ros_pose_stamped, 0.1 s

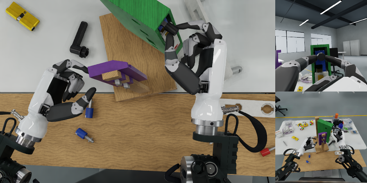R 454 -88 315, 53 72 44, 82 -57 -7, 13, tips -3 119 202, -4 153 207, -13 120 143, -34 125 144, -52 130 146. L 364 63 253, 32 -94 13, 95 32 -1, 27, tips 11 112 206, 12 159 211, 20 119 144, 41 125 145, 59 131 146. Camera 317 -162 859, 6 22 -97, 12 -97 -21
right_pose: {position: {x: 0.4542, y: -0.0880, z: 0.3146}, orientation: {x: -0.480, y: -0.220, z: -0.744, w: 0.409}}
right_gripper: {position: 0.0133}
right_thumb: {thumb_x: -0.0033, thumb_y: 0.1192, thumb_z: 0.2023}
right_index: {index_x: -0.0038, index_y: 0.1533, index_z: 0.2072}
right_middle: {middle_x: -0.0128, middle_y: 0.1202, middle_z: 0.1434}
right_ring: {ring_x: -0.0338, ring_y: 0.1245, ring_z: 0.1444}
right_little: {little_x: -0.0519, little_y: 0.1304, little_z: 0.1462}
left_pose: {position: {x: 0.3643, y: 0.0633, z: 0.2531}, orientation: {x: 0.380, y: 0.539, z: -0.440, w: 0.609}}
left_gripper: {position: 0.0268}
left_thumb: {thumb_x: 0.0108, thumb_y: 0.1119, thumb_z: 0.2058}
left_index: {index_x: 0.0123, index_y: 0.1593, index_z: 0.2108}
left_middle: {middle_x: 0.0202, middle_y: 0.1193, middle_z: 0.1440}
left_ring: {ring_x: 0.0406, ring_y: 0.1254, ring_z: 0.1449}
left_little: {little_x: 0.0585, little_y: 0.1307, little_z: 0.1456}

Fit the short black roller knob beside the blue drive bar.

right_pose: {position: {x: 0.4551, y: -0.0860, z: 0.3146}, orientation: {x: -0.479, y: -0.220, z: -0.744, w: 0.411}}
right_gripper: {position: 0.0000}
right_thumb: {thumb_x: -0.0033, thumb_y: 0.1186, thumb_z: 0.2025}
right_index: {index_x: -0.0038, index_y: 0.1535, index_z: 0.2073}
left_pose: {position: {x: 0.3643, y: 0.0632, z: 0.2529}, orientation: {x: 0.380, y: 0.540, z: -0.440, w: 0.609}}
left_gripper: {position: 0.0324}
left_index: {index_x: 0.0123, index_y: 0.1585, index_z: 0.2105}
left_middle: {middle_x: 0.0202, middle_y: 0.1193, middle_z: 0.1438}
